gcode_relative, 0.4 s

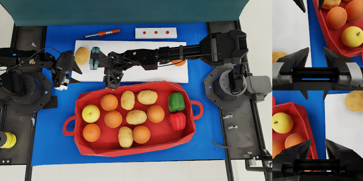R 26 97 136, 0 55 -84, 100 -7 -5, 34. L 26 206 139, -6 -60 -80, -99 13 -2, 35. Camera -300 -30 977, 30 -1 -95, -2 -100 0

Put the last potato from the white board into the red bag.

T1 G91 G1 X84.1 Y46.8 Z-5.4 A2.5 B-1.8 C-4.9 S33.7
T2 G91 G1 X91.0 Y50.8 Z-2.4 A2.3 B-2.2 C-4.7 S34.0
